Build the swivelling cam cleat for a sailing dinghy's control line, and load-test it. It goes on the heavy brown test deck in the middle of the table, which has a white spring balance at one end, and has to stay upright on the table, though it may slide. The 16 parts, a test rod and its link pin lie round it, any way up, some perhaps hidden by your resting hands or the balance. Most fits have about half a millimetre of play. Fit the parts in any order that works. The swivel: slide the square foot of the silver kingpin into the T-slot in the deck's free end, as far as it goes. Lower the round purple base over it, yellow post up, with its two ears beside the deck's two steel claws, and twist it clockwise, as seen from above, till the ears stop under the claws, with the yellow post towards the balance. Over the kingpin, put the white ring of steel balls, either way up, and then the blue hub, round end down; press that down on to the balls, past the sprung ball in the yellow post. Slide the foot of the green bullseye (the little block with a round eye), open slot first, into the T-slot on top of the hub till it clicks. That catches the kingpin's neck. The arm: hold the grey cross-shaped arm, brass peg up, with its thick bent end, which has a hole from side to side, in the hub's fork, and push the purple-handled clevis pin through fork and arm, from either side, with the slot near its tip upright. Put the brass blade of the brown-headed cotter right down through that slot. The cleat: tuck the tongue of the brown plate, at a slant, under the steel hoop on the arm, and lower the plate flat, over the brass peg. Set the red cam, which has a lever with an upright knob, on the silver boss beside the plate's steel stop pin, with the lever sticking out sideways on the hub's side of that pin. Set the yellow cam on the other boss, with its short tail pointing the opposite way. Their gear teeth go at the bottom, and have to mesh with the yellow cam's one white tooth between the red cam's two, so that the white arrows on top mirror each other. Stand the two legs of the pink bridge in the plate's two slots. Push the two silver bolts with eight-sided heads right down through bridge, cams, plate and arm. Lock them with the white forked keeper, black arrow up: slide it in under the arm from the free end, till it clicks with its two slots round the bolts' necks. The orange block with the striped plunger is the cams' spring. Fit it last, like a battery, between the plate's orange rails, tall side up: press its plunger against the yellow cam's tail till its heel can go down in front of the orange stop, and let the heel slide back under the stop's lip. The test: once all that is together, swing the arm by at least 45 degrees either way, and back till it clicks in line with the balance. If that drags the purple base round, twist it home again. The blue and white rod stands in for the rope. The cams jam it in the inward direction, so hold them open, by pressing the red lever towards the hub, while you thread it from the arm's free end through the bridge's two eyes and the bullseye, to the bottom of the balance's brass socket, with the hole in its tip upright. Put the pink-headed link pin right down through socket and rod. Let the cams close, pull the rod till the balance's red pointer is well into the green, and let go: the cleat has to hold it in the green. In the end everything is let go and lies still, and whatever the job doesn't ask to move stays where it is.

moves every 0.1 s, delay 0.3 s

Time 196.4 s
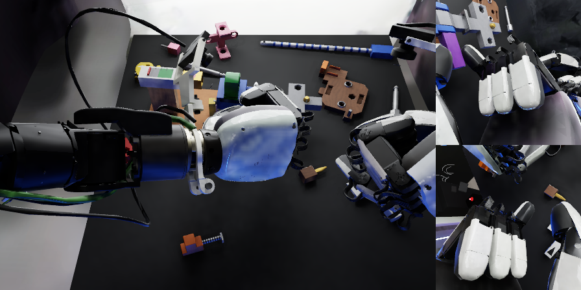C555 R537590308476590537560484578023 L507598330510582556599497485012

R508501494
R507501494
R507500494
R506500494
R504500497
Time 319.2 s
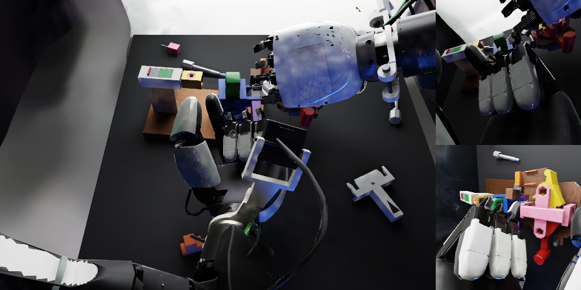C555 R524591340498597525600502501062 L491580320433480571549560564028

R501496498
R501492497
R502483489
R503475482
R503481487
R504490496
R505497502
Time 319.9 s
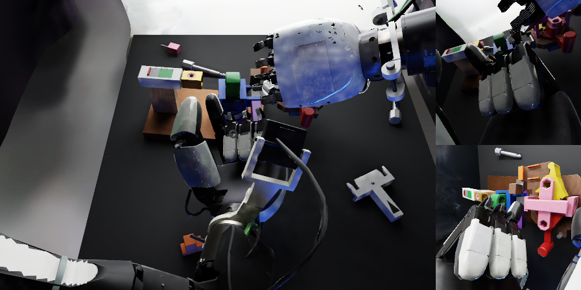C555 R523588337498597524600502501063 L491580320433480571549560564028

R504499502
R502500501
hold
hold
hold
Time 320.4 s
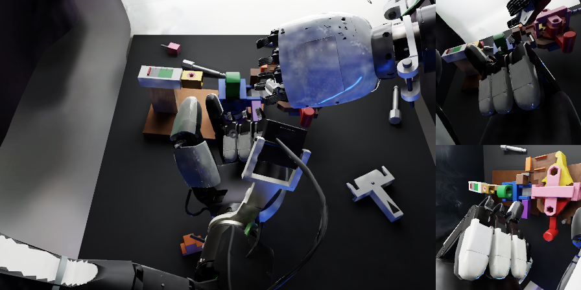C555 R524584335498597525600502501063 L491580320433480571549560564028

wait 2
R502493499501501500468
R504486498501502500468
R512483498503504500477
R520485498504506499491
R531495496505508498500
R538502496506509498500
R536507495503508499500
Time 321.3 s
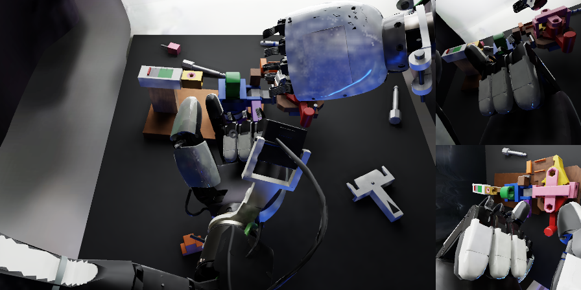C555 R527579334500596527600501497036 L491580320433480571549560564028

R535510495501508499500
R533513496501508499500
R531516495501507499500
R528517495500507500500
R526519495500507500500
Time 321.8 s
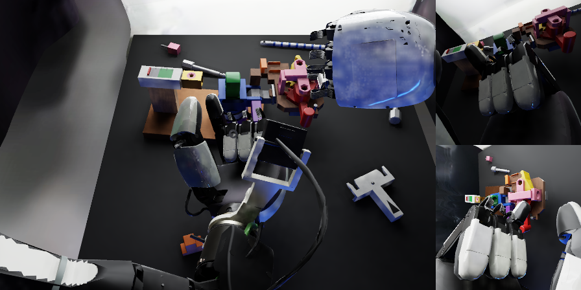C555 R540580333504593536599500487036 L491580320433480571549560564028

R526520496500507500500
R525525496499507500500
R522525498500506500500
R516521498499505501500
R508519498499503501500
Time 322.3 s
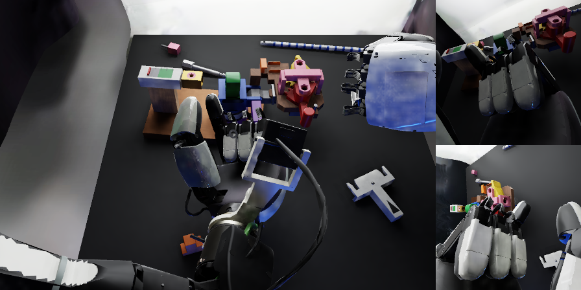C555 R554588333510591541597500476036 L491580320433480571549560564028

R504517500
R503517500499502501500
R502514501
R501512500
R501510501500500501500
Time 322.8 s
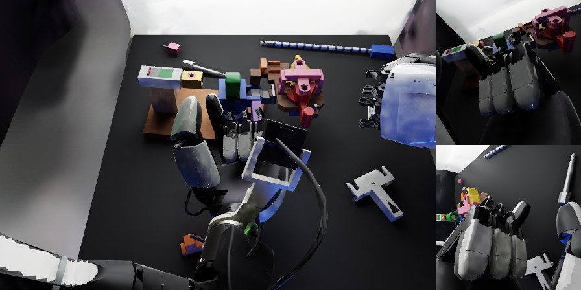C555 R561595333514590541596499471036 L491580320433480571549560564028

R501509501501501500500
R501509500
R500510499
R499507500
R498504500
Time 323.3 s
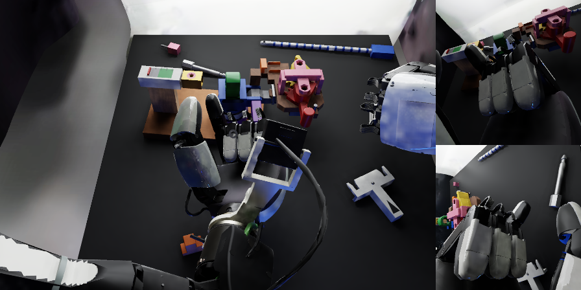C555 R563599334515590542595499469036 L491580320433480571549560564028

R497502499
R498501499
R498501499
R498501499
R498501499
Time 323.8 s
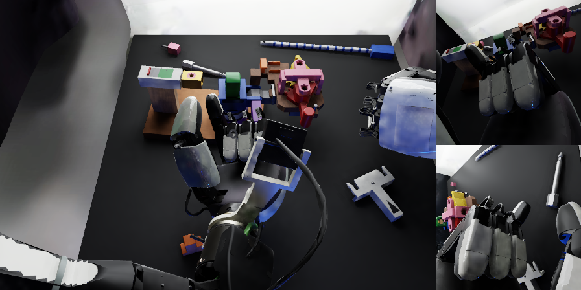C555 R563601334515590542595499468036 L491580320433480571549560564028

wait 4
R501508505
R503515508
R503517508
R501513505
R499511504
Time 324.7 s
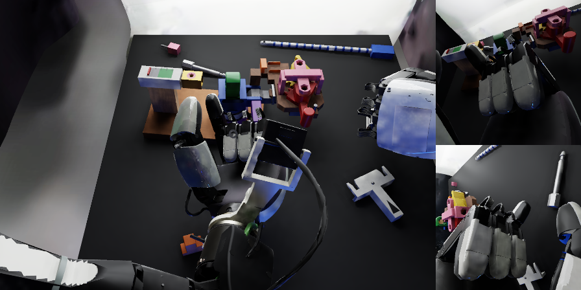C555 R563602335514590542595500469036 L491580320433480571549560564028

R499509504
R500509504
R500506502
R500506502
R501507503
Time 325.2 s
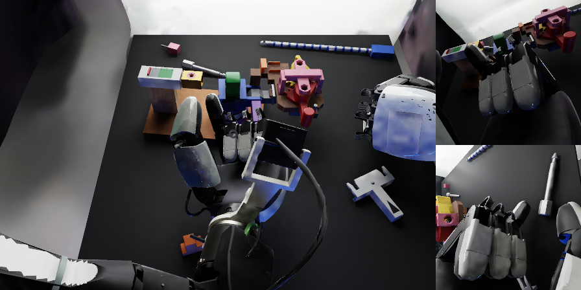C555 R564608337514590542595499468036 L491580320433480571549560564028

R501506502
R500504501500500500488
R500503500500500500488
R500503501500500500491
R501503501
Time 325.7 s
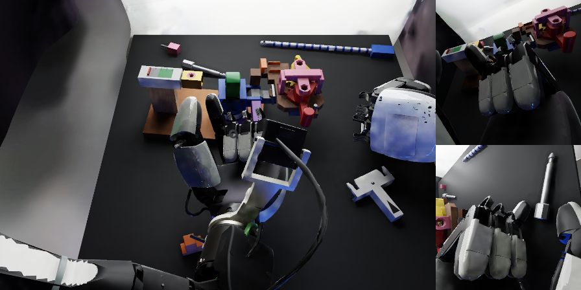C555 R564611338514590542595499469034 L491580320433480571549560564028

R500502500500500500478
R500501499500500500478
R500501500500500500487
R501501500500500500490
R500501500500500500490
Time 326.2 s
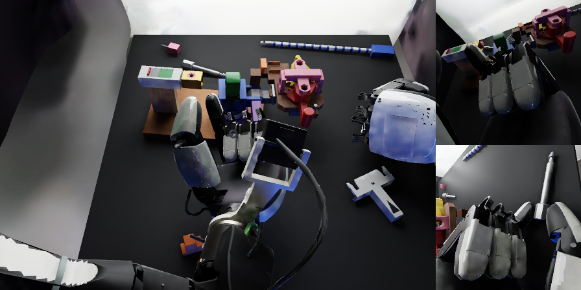C555 R564611339514590542595500469015 L491580320433480571549560564028

R500501500500500500490
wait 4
R501494500
R501489500
R502477501
R503468502
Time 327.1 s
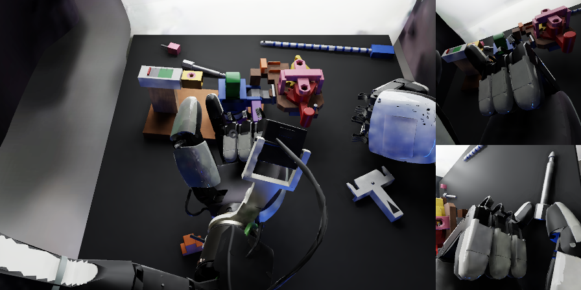C555 R564611339513590542595500469015 L491580320433480571549560564028

R505473504
R507484504
R505494503
R503497501
R501497501
